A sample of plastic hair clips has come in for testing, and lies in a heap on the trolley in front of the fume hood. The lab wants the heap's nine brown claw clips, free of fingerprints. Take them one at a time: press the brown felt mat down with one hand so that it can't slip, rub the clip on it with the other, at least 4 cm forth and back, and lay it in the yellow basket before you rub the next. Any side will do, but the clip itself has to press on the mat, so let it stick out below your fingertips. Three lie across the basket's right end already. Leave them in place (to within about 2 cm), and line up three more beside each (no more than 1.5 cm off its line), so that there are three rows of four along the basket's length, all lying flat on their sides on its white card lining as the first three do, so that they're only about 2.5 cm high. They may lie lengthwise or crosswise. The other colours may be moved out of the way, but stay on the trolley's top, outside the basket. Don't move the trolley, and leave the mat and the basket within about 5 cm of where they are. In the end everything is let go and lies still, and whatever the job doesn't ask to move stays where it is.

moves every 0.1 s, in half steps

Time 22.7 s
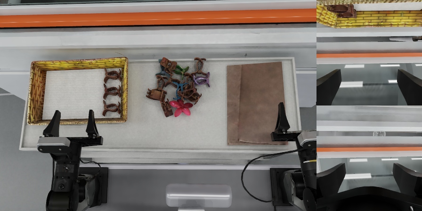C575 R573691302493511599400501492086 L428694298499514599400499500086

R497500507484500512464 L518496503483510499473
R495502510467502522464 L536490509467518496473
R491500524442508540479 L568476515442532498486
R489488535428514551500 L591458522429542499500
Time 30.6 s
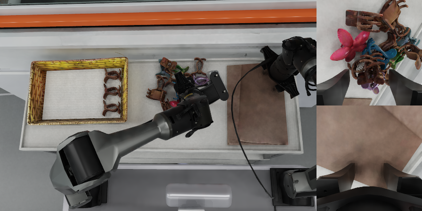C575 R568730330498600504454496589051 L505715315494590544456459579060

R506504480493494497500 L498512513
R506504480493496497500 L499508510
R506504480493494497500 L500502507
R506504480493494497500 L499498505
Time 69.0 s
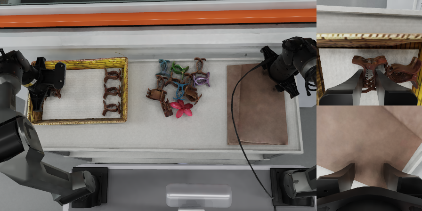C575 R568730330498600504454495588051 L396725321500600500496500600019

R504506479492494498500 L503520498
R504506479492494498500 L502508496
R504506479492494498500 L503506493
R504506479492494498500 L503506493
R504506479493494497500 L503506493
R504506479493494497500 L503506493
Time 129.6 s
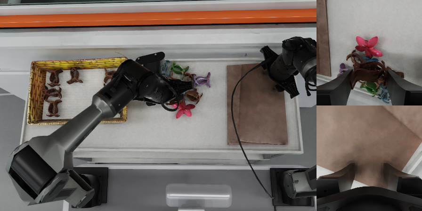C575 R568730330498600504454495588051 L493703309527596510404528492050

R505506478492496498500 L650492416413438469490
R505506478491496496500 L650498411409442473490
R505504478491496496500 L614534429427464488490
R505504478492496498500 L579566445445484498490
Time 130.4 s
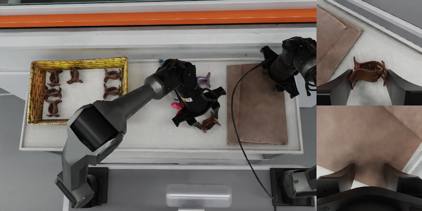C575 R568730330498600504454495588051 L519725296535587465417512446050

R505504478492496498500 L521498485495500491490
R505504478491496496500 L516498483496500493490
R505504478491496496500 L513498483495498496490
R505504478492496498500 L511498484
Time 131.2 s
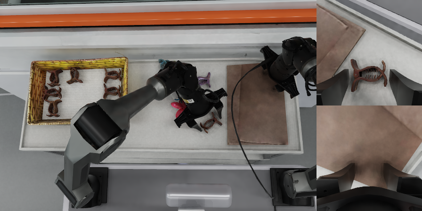C575 R568730330498600504454495588051 L520728296536586465417513446062

R505504478492496498500 L508478486
R505504478491496496500 L504480491
R505504478491496496500 L501484495
R505502478492496498500 L500490496
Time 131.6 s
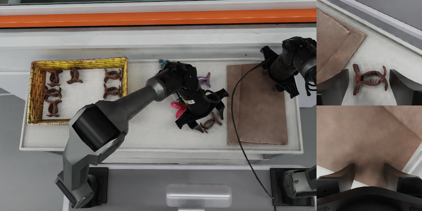C575 R568730330498600504454495588051 L521726295538585465417514446062

R505502478492496498500 L492480502503508501500
R505502478491496496500 L486468508510514501500
R505502478491496496500 L488470512528538500500
R505502478492496498500 L493480516544558499500
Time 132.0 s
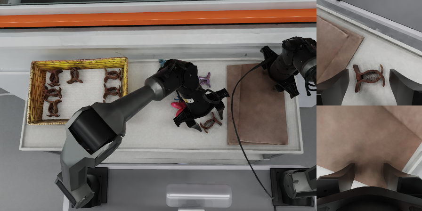C575 R568730330498600504454495588051 L520722295534588466412517456062

R505502478492496498500 L497492514555578497500
R505502478491496496500 L500498512558586500500
R505502478491496496500 L501500513558590500500
R505502478492496498500 L503500517560590499500
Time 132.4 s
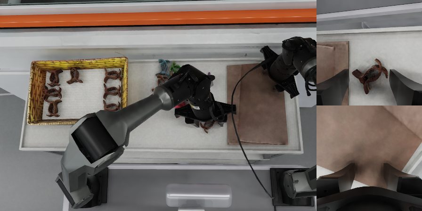C575 R568730330498600504454495588051 L520721293521595477403523507062

R505502478492496498500 L504500521560590499500
R505502478491496496500 L508498525562592498500
R505502478491496496500 L508500528560588499500
R505502478492496498500 L509500527557586501500
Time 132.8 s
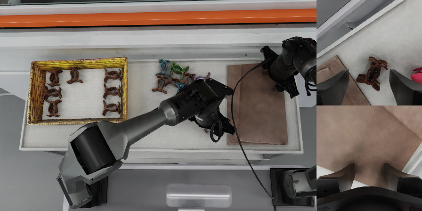C575 R568730330498600504454495588051 L519721293514599494420515558062

R505502478492496498500 L510500529549572500500
R505502478491496496500 L511498530542558500500
R505502478491496496500 L511496530531536497500
R505502478492496498500 L511496530523520495500
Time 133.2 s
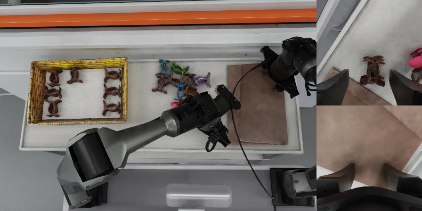C575 R568730330498600504454495588051 L519722293512599504439504579062

R505500478492496498500 L513496529517510494500
R505502478491496496500 L512496528515508493500
R505502478491496496500 L512494528513506494500
R505500478491496496500 L512494528513506494500
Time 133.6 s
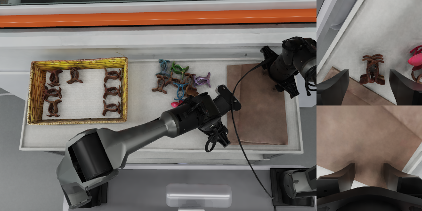C575 R568730330498600504454495588051 L519722294513599506441503580062

R505500478492496498500 L510496524511506495500
R505500478492496498500 L509496518508504498500
R507500477491496496500 L506498510
R505500478491496496500 L503498505
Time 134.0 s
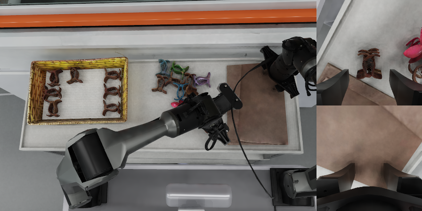C575 R568730330498600504454495588051 L520721296514599509443501582062

R505500478491496496500
R507500477491496496500
R505500478492496498500
R505500478492496498500
R505500478491496496500
R505500478491496496500
R505500478492496498500 L502520499
R507500477492496498500 L502536499500498500500
R507500477491496496500 L503546501
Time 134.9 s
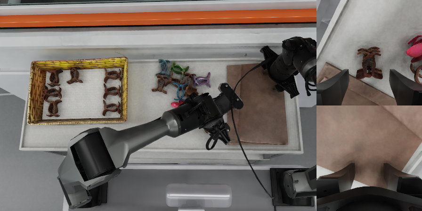C575 R568730330498600504454495588051 L521724297515598510442500582062

R505500478491496496500 L502550499
R505500478491496496500 L499534498
R505500478492496498500 L498518497
R505500478492496498500 L497506495
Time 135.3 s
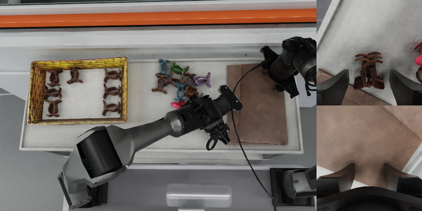C575 R568730330498600504454495588051 L522729297515598510442500582062

R505500478491496496500 L497504495
R505500478491496496500 L497504495498498501460
R505500478491496496500 L497504495498498501460
R507500477491496496500 L497504495498498501460
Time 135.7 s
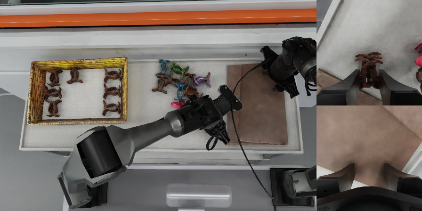C575 R568730330498600504454495588051 L522729297515598510442500581028

R507500477492496498500 L497504495500500500473
R507500477491496496500 L498502497500500500482
R505500478491496496500 L498502497500500500482
R505500478491496496500 L498502497498500501482
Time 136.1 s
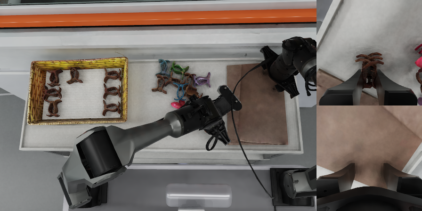C575 R568730330498600504454495588051 L522729297515598510441500581019

R507500477492496498500 L498502497
R505500478492496498500 L498502497
R505500478491496496500
R505500478491494496500
R505500478492496498500
R507500477491496496500
R505500478491496496500
R505502478492496498500
R507500477492496498500 L496476498
R505502478491496496500 L496450498500500500490
R505502478491494496500 L514438508499476491490
R505502478492496498500 L540430523500452477490
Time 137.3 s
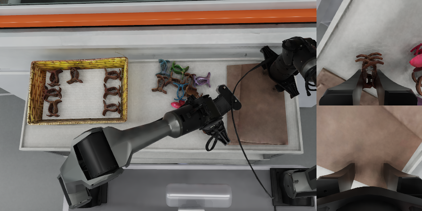C575 R568730330498600504454495588051 L521725296514599510437501578019

R505502478492496498500 L564444536496424463490
R505502478491496496500 L574460544489408455490
R505502478491496496500 L585470551485400448490
R505502478492496498500 L592476554481398446490
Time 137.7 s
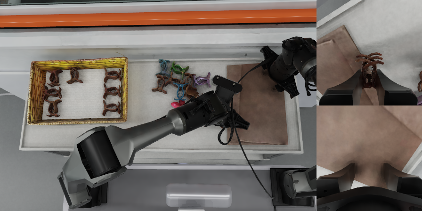C575 R568730330498600504454495588051 L531722300526595514410519539019

R505502478492496498500 L600472565484414454490
R505502478491496496500 L613466574488432461490
R505502478491496496500 L583486560497460472490
R505502478492496498500 L544510539500480481490
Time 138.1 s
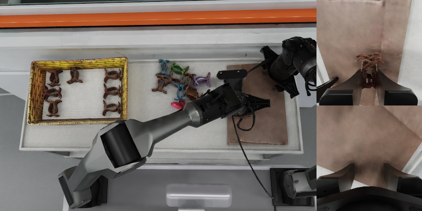C575 R568730330498600504454495588051 L545723308534592518406534506019

R505502478492496498500 L516520523502492487490
R507502477491496496500 L510514520504496488490
R505502478491496496500 L508504516505496490490
R505502478492496498500 L505504516505496492490
